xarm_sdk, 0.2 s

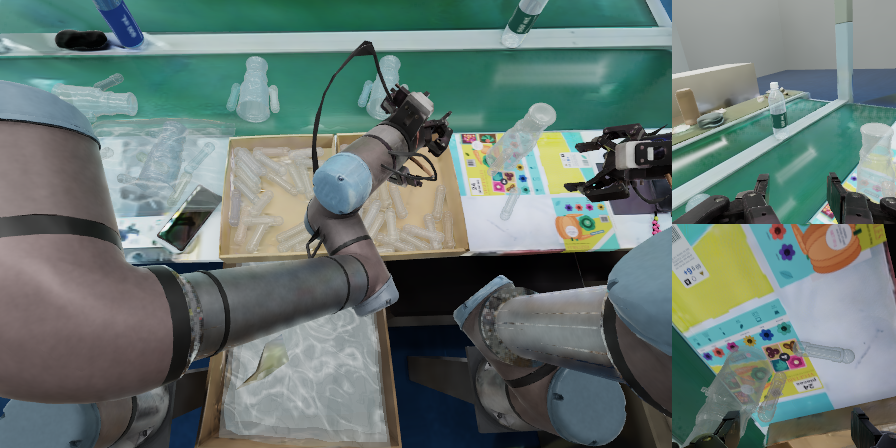R 415 -516 164, 34 43 -84, -89 43 -13, 87. L 508 -224 240, 70 -63 -33, -70 -70 -15, 50. Camera 86 -9 757, 35 -3 -94, -4 -100 2
right.set_servo_cartesian([414.7, -516.0, 164.3, -170.8, 32.1, -111.1])
right.set_gripper_position(842)
left.set_servo_cartesian([507.8, -223.5, 239.7, -156.0, -68.7, -67.8])
left.set_gripper_position(487)

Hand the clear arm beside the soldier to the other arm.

right.set_servo_cartesian([412.1, -509.7, 153.2, -169.6, 29.8, -105.8])
right.set_gripper_position(848)
left.set_servo_cartesian([507.7, -223.6, 239.8, -156.0, -68.7, -67.8])
left.set_gripper_position(481)
